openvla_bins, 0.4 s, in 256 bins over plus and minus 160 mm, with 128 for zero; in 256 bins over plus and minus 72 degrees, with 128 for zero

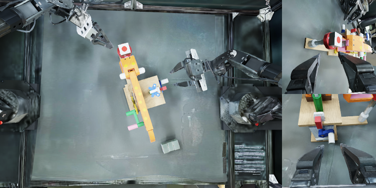R 123 -59 750, -79 26 56, -27 -96 6, 36. L -114 -179 698, 70 36 61, 36 56 -74, 40. Camera 846, 6 -5 -100

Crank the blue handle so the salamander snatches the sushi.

128 128 128 128 128 128 144 120 132 141 152 142 138 162
